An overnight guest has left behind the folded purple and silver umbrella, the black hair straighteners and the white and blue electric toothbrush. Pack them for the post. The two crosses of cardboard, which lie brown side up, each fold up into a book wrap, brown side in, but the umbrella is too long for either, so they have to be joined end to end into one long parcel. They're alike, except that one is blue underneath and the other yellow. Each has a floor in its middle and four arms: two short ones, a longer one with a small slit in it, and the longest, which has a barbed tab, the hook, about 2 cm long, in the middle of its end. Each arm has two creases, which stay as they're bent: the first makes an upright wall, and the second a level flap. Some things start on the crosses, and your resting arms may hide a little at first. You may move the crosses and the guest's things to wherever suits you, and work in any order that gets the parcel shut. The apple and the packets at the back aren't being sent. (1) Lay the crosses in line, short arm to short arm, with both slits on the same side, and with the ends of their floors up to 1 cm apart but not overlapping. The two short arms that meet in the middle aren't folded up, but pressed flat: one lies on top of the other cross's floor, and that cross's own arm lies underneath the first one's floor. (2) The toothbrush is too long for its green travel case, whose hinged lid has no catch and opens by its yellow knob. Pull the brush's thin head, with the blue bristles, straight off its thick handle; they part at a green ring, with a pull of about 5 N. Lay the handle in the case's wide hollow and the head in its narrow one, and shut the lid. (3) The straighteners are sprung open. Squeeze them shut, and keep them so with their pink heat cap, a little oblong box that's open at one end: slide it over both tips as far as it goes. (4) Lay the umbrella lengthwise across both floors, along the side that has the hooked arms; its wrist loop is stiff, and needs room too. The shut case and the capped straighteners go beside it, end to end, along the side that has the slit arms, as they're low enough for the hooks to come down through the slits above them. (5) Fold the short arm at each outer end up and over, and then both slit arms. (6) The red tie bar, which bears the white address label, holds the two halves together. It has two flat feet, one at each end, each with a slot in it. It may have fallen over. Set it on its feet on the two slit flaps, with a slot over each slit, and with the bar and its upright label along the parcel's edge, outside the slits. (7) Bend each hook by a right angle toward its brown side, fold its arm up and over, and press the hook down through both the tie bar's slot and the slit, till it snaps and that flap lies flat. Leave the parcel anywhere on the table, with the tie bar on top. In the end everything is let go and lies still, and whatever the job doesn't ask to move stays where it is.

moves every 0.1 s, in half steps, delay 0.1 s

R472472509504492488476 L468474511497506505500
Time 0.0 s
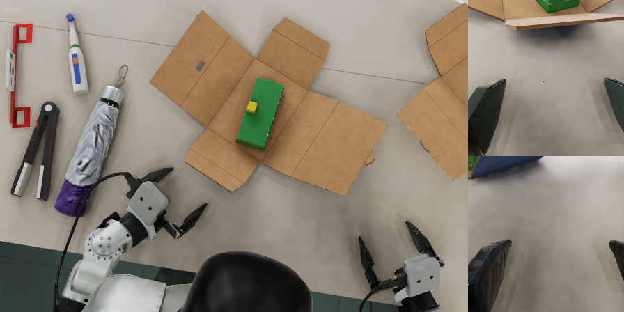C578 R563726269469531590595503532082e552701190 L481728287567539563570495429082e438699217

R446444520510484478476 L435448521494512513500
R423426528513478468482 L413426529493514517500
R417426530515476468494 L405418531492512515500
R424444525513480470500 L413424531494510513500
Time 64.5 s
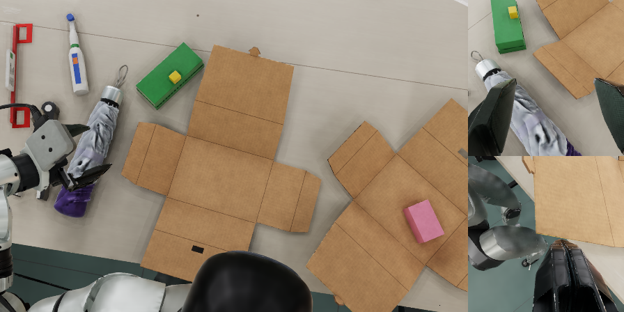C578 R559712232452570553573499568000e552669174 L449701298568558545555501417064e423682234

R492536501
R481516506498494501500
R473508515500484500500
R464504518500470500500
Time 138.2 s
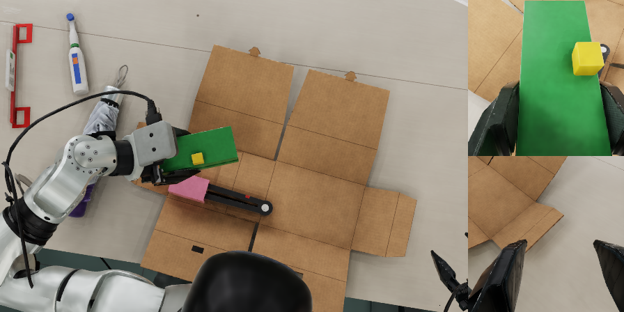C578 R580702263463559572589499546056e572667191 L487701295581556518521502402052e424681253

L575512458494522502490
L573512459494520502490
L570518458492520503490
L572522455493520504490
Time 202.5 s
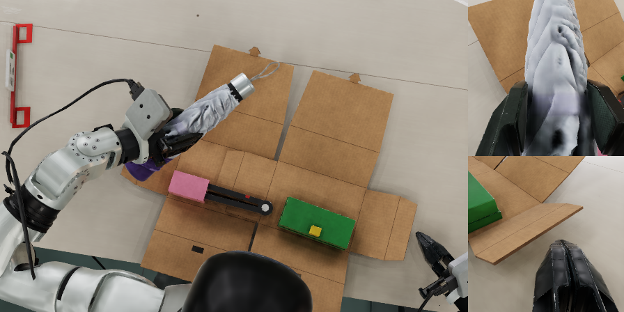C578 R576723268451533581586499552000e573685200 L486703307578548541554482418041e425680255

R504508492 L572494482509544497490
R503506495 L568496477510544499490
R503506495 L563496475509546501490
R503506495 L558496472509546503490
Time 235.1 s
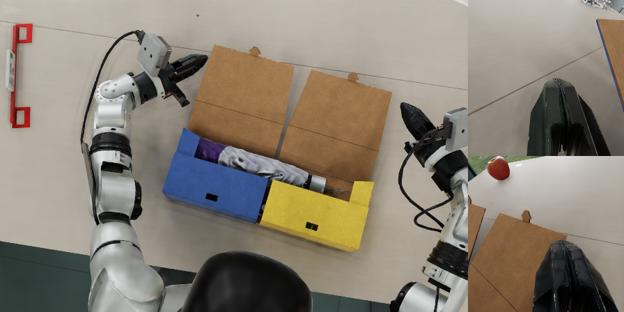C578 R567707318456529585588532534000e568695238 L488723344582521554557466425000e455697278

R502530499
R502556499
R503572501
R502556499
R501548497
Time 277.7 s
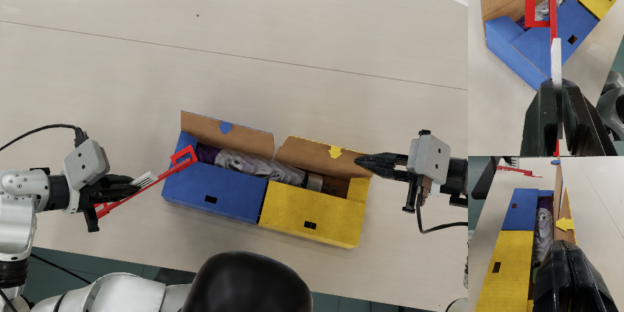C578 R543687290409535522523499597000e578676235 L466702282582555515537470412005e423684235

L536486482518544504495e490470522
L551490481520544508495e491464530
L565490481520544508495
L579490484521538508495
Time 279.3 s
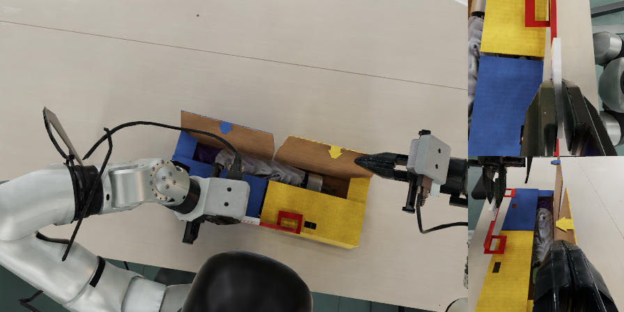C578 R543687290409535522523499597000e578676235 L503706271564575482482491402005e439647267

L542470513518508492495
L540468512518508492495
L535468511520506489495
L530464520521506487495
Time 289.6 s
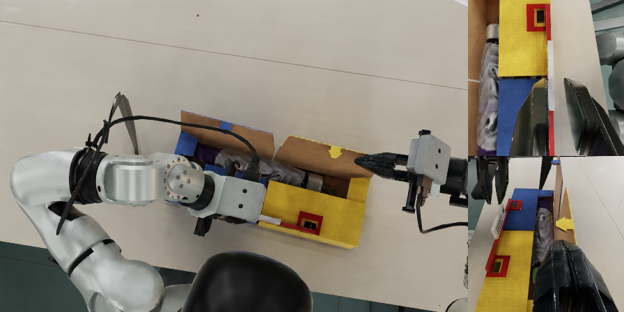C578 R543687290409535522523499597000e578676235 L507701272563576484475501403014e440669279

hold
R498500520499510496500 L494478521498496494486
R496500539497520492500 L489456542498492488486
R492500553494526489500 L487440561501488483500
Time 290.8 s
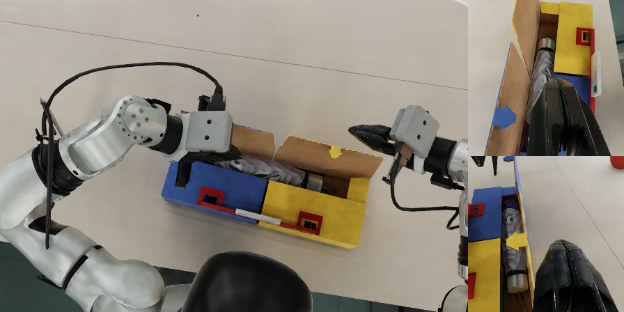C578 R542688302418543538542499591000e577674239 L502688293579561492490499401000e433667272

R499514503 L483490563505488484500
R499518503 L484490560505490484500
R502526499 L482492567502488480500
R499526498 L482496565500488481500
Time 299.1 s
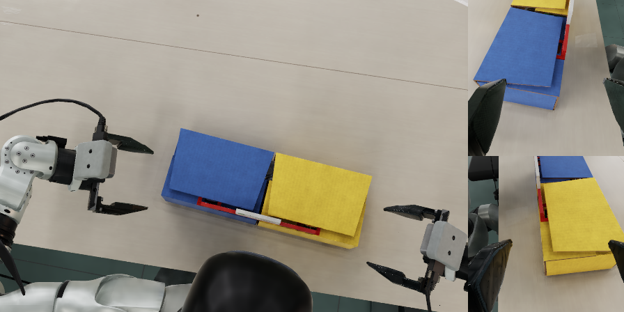C578 R553699265416546529534502594081e579667209 L469699284589546494495497400081e421668243

R498484507507500502500 L505490503505502496500
R499490504 L503494501
R499494503 L503496501
hold
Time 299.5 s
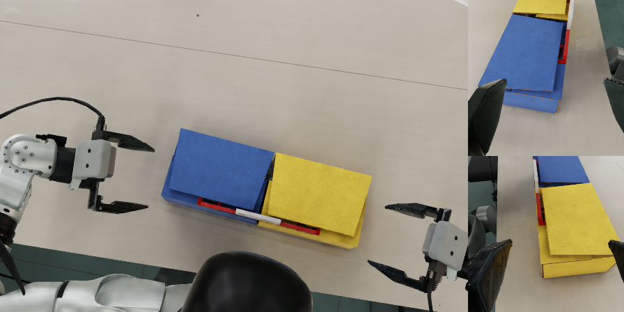C578 R553697266416544530534500594081e579666209 L469698285590544494494500400081e421668244

hold
hold
hold
hold
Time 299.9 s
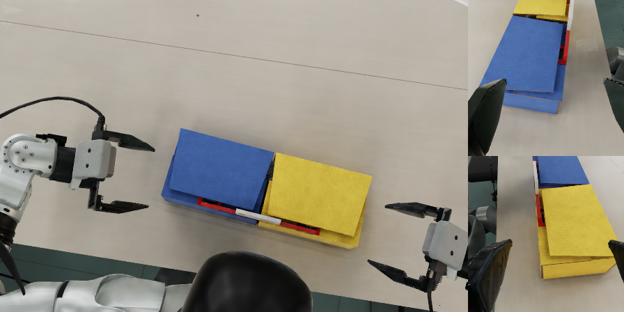C578 R552697266416544530534500594081e579666209 L470698285590544494493500400081e421668244

hold
hold
hold
hold
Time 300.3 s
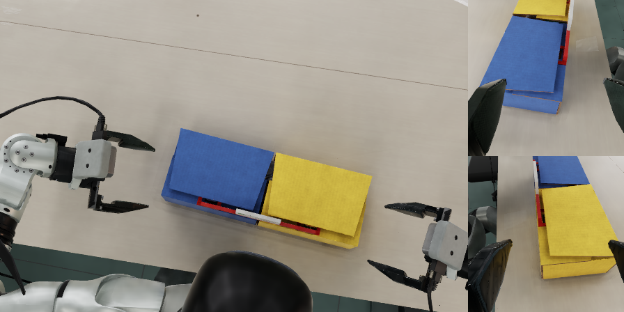C578 R552697266416544530534500594081e579666209 L470698285590544494493500400081e421668244

hold
hold
hold
hold
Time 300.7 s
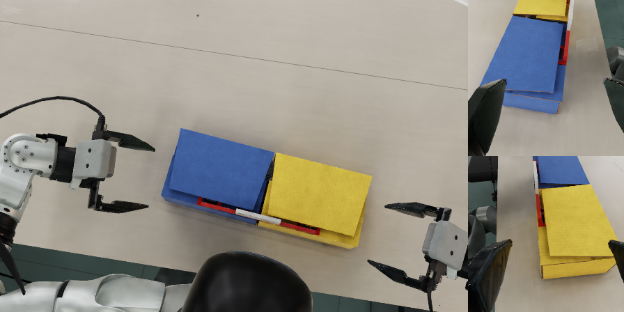C578 R552697266416544530534500594081e579666209 L470698285590544494493500400081e421668244

done
